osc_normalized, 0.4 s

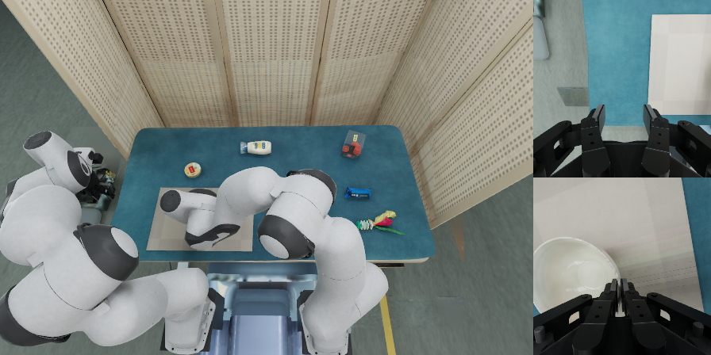R 315 239 96, 20 -5 -98, -95 24 -20, 4. L 333 558 270, 0 0 -100, 1 -100 0, 45. Camera -92 -49 1166, 50 2 -87, 3 -100 -1

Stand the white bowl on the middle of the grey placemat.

[-0.067, 0.143, -0.070, 0.000, 0.000, 0.000, 1.00, 0.000, 0.000, 0.000, 0.000, 0.000, 0.000, -0.05]
